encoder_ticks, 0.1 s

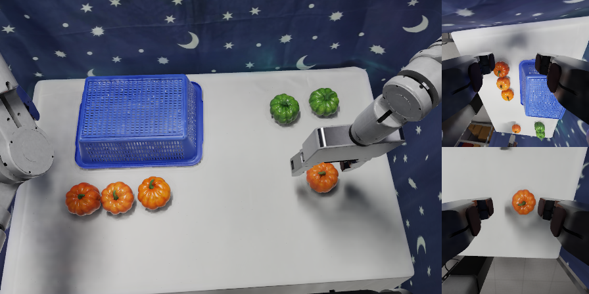R joints 43 89 103 106 -31 21 35, 390 -240 118, 16 0 -99, -1 -100 0, 101. L joints 11 98 62 59 -141 137 -59, 480 439 196, -13 -5 -99, 98 -14 -12, 101. Camera 66 21 1018, 40 -3 -92, -7 -100 0
2537,3065,3221,3251,1694,2293,2441,101,2176,3164,2756,2720,443,3608,1375,101

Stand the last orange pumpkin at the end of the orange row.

2552,3063,3191,3274,1702,2273,2466,101,2179,3165,2754,2722,443,3607,1372,101
